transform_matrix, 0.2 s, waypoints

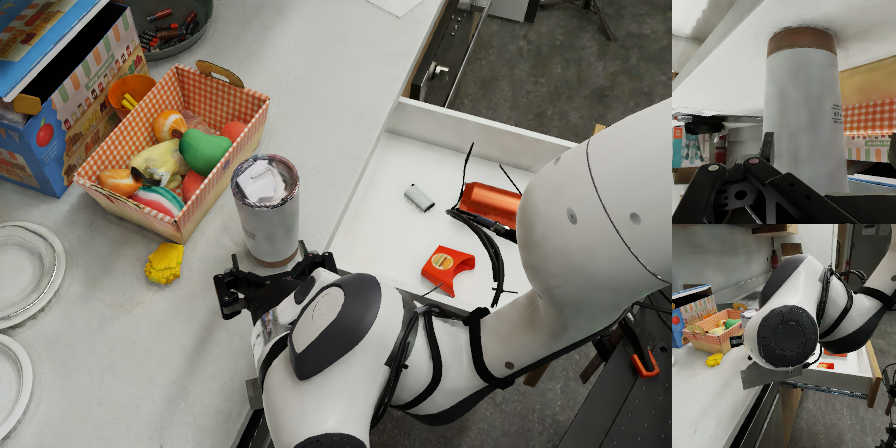R 621 187 305, 71 -54 -44, 61 79 2, 83. Camera 274 493 1041, 35 -44 -83, -79 -62 0
matrix: -0.339 0.613 0.714 0.621 0.287 0.790 -0.542 0.187 -0.896 0.021 -0.443 0.305; gripper: 0.083

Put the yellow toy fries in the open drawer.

matrix: -0.466 0.656 0.594 0.641 0.414 0.755 -0.509 0.223 -0.782 0.008 -0.623 0.303; gripper: 0.084
